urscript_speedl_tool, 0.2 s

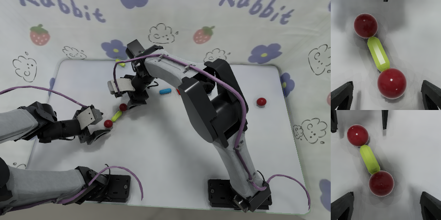R -166 550 237, -63 71 -31, -43 1 90, 69. L -254 567 148, 62 71 34, 48 0 -88, 73. Camera 606, -2 94 33, 100 2 0

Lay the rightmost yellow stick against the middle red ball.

speedl(in_tool([0.008, 0.062, -0.057, -0.43, 0.08, 0.47]), a=5) # right
rq_move(81) # right
speedl(in_tool([0.016, 0.006, -0.029, 0.01, -0.02, -0.03]), a=5) # left
rq_move(46) # left
